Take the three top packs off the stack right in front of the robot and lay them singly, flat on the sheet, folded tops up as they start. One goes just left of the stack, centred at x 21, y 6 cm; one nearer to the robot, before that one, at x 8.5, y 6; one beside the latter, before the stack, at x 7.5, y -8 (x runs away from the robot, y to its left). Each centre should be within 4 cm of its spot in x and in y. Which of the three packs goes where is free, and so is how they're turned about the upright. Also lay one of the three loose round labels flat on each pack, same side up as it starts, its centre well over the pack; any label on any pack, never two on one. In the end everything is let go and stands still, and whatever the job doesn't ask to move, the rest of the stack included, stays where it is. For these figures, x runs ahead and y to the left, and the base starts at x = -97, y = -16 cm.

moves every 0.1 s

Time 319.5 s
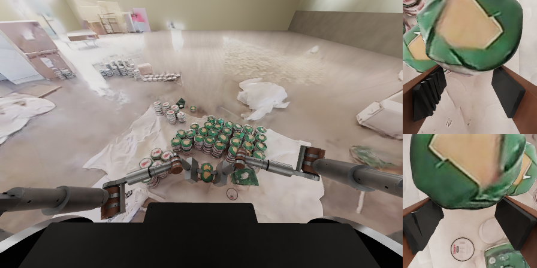C548 R523701325462592512527499596059e627624303 L501702329548587500498501400053e398639291 E500548

R495519464 L500519463
R497530477 L500530477
R498539488 L500540489
R498545496 L501546496e512505486
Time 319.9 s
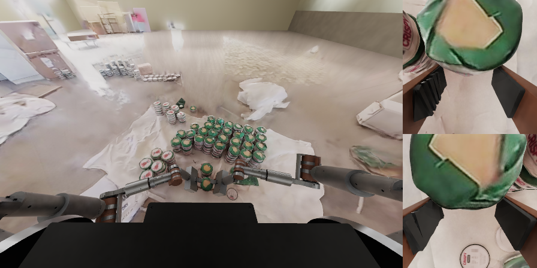C548 R523715317462592511527499596059e625629296 L500716321549587500498501400052e398643281 E500548

R499546498 L500546499e515503490
R499544498 L501543498
R498534498 L501534499
R498525498 L501525500
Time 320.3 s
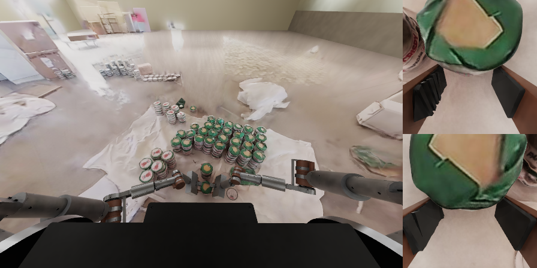C548 R523731317462592511526499596059e621633292 L500732320549587499498500400052e403643279 E500548

R498514499 L501514500
R498507499 L501507499
R500504499500500500514 L500504500499499500510
R502503499 L497503500499500500510
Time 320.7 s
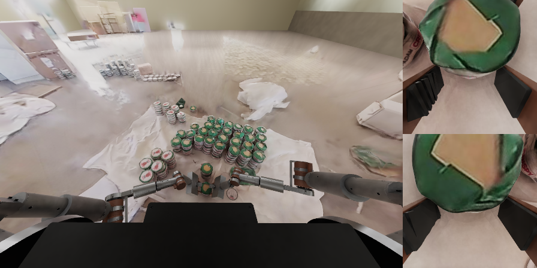C548 R522734316461592511527500596069e619634291 L501735320550587499499499400061e404643280 E500548

R503502499500500501505 L497502500500500499513
R505503499 L495503500500500500510
R503502499 L497502500
hold
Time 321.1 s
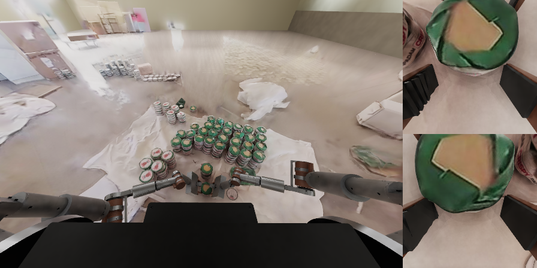C548 R522734317460591512527500596072e620634291 L501735320550586499499499400072e403643280 E500548

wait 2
R500496500 L500496500
R500492499 L499492500
R501477500 L499477500
R502464500 L498465500
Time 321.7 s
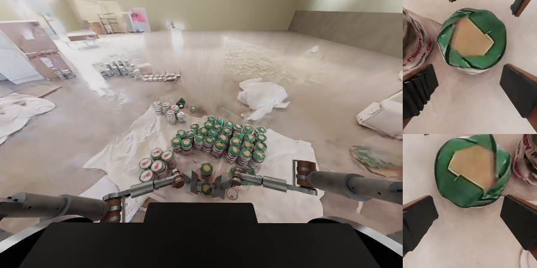C548 R522727315460591510527501596072e623632292 L500727320550586499499499400072e401643280 E500548

R503452501 L498453500
R503445501 L497445500
R503446506 L497446506
R504449511 L497450511
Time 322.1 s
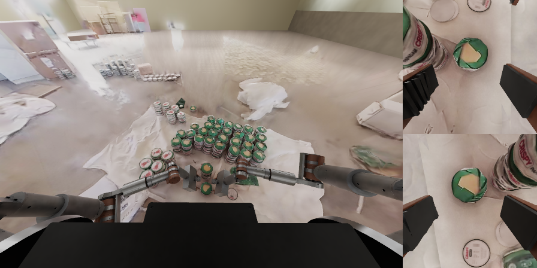C548 R524706316460591511527500596072e629627298 L498706321550587498498499400072e397643282 E500548

R506466528 L499466530501502502500e509490523
R508482544 L500482546501504504500e518483536
R510492553 L502489556501504504500
R510495555 L501494559501504504500
